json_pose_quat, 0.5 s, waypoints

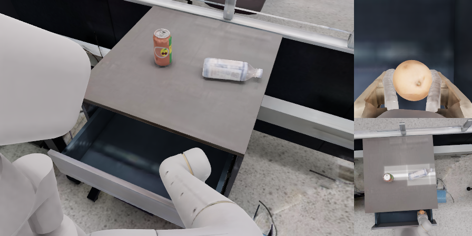R 356 -164 -203, 24 0 -97, 1 -100 0, 50. Camera -1 -277 641, 57 26 -78, 41 -91 0
{"arm": {"position": [0.356, -0.164, -0.203], "rotation": [0.001, 0.993, 0.004, 0.122], "gripper": 0.050}}

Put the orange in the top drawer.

{"arm": {"position": [0.356, -0.163, -0.212], "rotation": [0.001, 0.993, 0.006, 0.122], "gripper": 0.009}}
